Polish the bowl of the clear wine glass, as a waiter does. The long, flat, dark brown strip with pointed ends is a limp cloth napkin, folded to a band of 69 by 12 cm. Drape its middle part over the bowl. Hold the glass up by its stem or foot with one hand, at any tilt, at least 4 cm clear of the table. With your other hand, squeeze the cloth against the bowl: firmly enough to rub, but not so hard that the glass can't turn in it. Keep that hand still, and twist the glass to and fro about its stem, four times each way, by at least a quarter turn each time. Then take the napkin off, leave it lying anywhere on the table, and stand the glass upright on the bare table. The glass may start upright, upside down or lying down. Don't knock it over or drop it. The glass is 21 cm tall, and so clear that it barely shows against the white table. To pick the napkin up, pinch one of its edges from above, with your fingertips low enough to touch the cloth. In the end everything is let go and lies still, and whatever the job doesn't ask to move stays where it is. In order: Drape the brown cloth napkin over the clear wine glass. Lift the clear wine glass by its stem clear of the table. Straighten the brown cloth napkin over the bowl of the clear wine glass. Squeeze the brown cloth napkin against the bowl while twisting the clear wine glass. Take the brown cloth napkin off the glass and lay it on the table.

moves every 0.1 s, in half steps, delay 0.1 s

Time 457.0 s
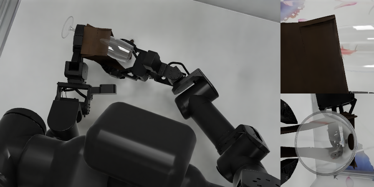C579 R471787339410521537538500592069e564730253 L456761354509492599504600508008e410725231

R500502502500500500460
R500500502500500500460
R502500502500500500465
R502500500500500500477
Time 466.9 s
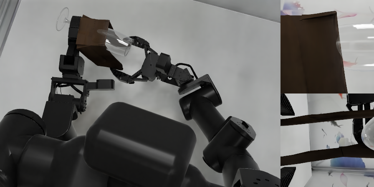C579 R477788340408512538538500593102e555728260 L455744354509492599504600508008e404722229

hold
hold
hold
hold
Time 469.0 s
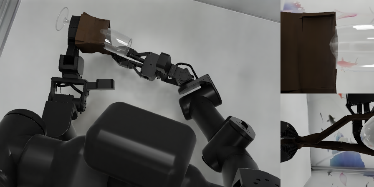C579 R477788340408511538538500593009e555728260 L455744354509491599504600508008e404722229

R515496493 L489510504
R518498490 L485512505
R518496490 L485512505
R518496490 L485512505
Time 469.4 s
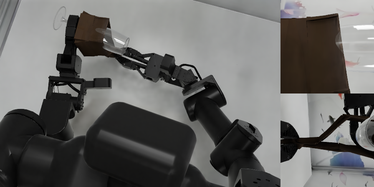C579 R480787339408511538538499593009e561729257 L453746355509491599504600508008e403721229

R521496492 L485510505
R519496492 L485510505
R519496492 L484510503
R513498493 L488510502
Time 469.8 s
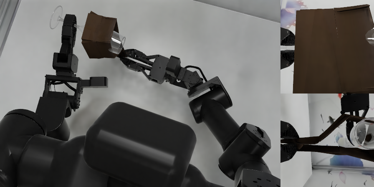C579 R484786337408511538538499593009e566729255 L450747357509491599504600508008e402721230

R509500494 L492508502
R504500497 L496504501
hold
hold
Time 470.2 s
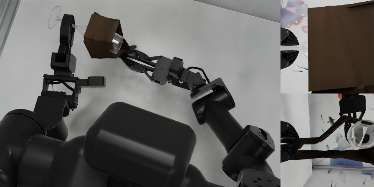C579 R486786337408511538538499593009e568729254 L449748357509491599504600508008e402720230

hold
hold
hold
hold
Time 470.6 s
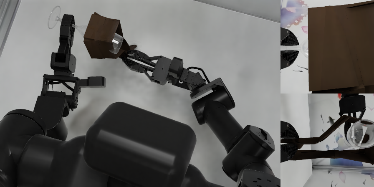C579 R486786337408511538538500593009e568729253 L449748357509492599504600508008e401720230

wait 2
R505500495496500501491 L500506500
R509500492493500503491 L498512500
R517500484487502505491 L496522503
R522498479483504505491 L496528503
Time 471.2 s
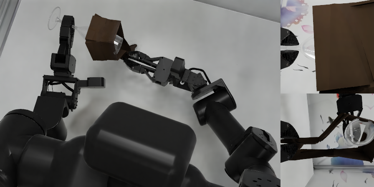C579 R487786335408512538538504592009e570729251 L448750357509492599504600508008e402721231

R531498472479504508491 L494536503
R533498469478504510491 L495542505
R536500466473508509491 L493544505
R536500466471510510491 L493544505
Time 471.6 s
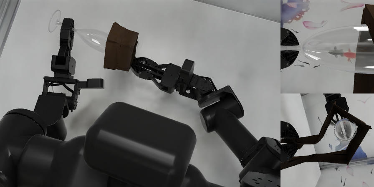C579 R494786330409513539541522588009e580728244 L447758357509491599504600508008e403722232

R535500461469510510491 L493546505
R537500460467512508491 L493548505
R539500460467512508491 L491548506
R539500462467512510491 L491548506
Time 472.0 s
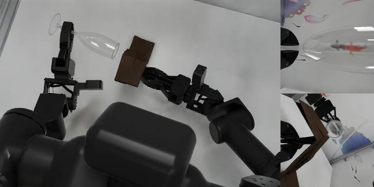C579 R502787322412517544546545576009e590725235 L444767358509491599504600508008e405724235

R537508468469518510491 L491540506
R535514473471522508491 L493536505
R533524479473526505491 L499528504497502493492
R533532492474532505491 L502526502493504485492
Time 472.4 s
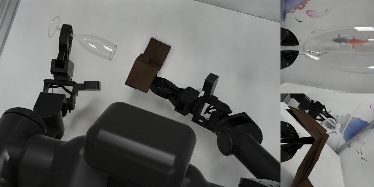C579 R510790317418522552553564556009e596722226 L442775359509492599505600508008e407726238

R528538499476536505491 L506520501488508472492
R529540501476538503491 L509522502483510463492
R527538503478540504491 L512522500479512455492
R527538505483540505491e463518456 L516522499478512451492
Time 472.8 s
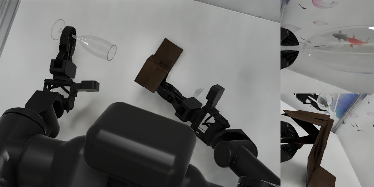C579 R517799317433532567563573527009e594723218 L444780359514500599528596496008e405725239

R527542503483540507491e453522458 L514528499476510450492
R533544504483544507491 L514532497474508450492
R531540502485540507491 L514534499474506450492
R525536501487536507491 L516536501474506450492
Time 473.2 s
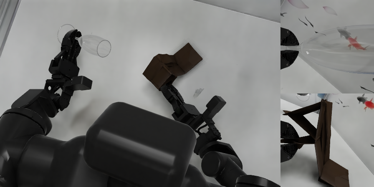C579 R523807317454539580563577499009e586727211 L447787359523511597561576477008e402724241

R521528504491526504491 L515538501472504452492
R513518502494518503491 L516540501470502453492
R511508504498510500491 L520542498468500451492
R504502501 L520544498468500451492
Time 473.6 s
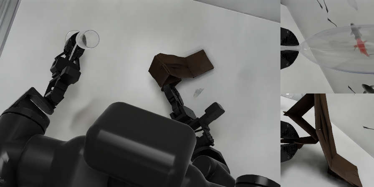C579 R526812317466543584560579484009e580729208 L450795359531522592582542462008e404726243

R507500503 L520542498471500457492
R505500503 L518538501472498463492
R505500503 L516524501481500473492
R505500503 L512516500488500482492
